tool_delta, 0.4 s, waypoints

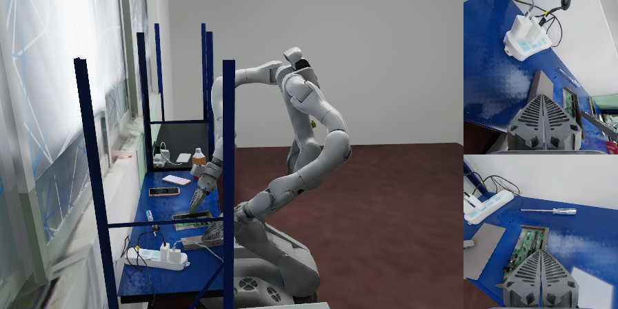R -186 890 1688, -47 81 -34, -46 11 88, 0. L -110 899 1459, -73 63 25, -35 -67 65, 0. Base. Camera 931, 0 34 94, 100 0 0

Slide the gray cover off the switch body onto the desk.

R498501501500499500500 L518469478500500499500 B500500500
